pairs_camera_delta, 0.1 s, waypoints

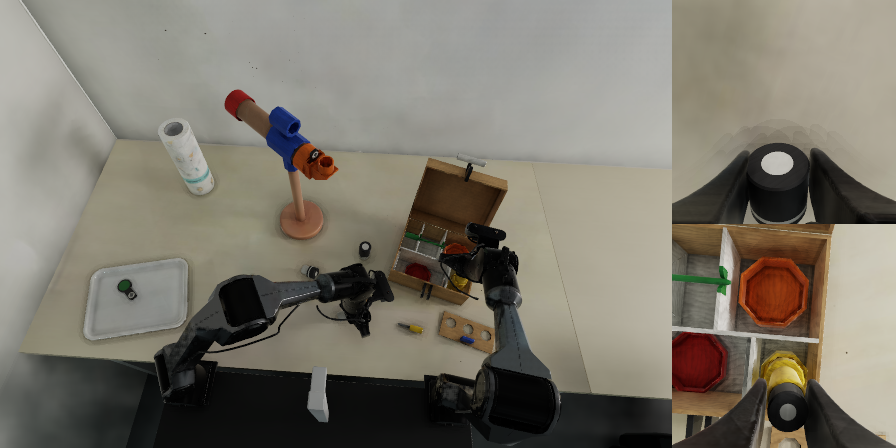R 323 109 936, 11 16 98, 95 28 -15, 21. L 46 226 1005, 1 47 88, 31 84 -45, 33. Camera 1021, 1 -48 -88

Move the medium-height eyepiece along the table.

R: position x=+0 y=+10 z=+18 rotation rx=-0.4 ry=+0.0 rz=-0.1 grip=-21 | L: position x=+9 y=-19 z=-15 rotation rx=-0.3 ry=-0.2 rz=-0.2 grip=-33
